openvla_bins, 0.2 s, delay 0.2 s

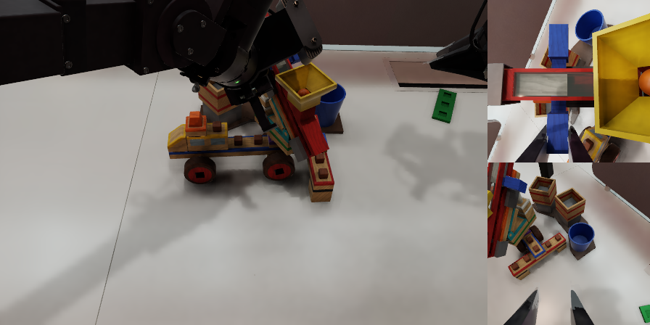R 263 -135 541, -65 8 75, 58 -58 57, 26. L 8 -121 559, 23 -8 97, 41 91 -2, 16. Camera 533, 2 -68 -74

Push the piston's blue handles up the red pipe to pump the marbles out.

128 128 128 128 128 128 78 129 132 128 128 133 133 0
